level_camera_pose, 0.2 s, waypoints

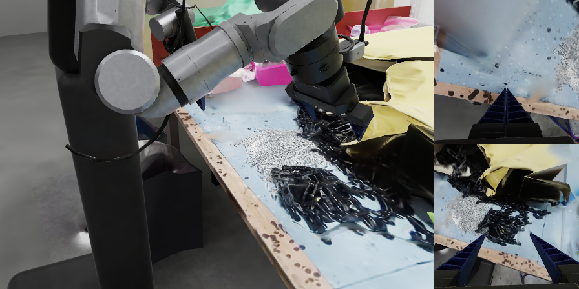R 228 341 670, 45 81 36, 62 0 -78, 103. L -43 510 1134, 32 95 7, 63 -16 -76, 3. Camera 556, 0 50 87, 100 0 0
R557585418545581536562500422103 L489628533532595507563484424003

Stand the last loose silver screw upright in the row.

L490628534543589512556483419000
